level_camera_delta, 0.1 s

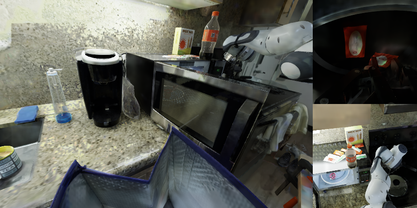R 461 242 1025, -36 89 30, -79 -11 -61, 27. Camera 365, 3 43 90, 100 -7 0

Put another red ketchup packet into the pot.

R497515505503499503474
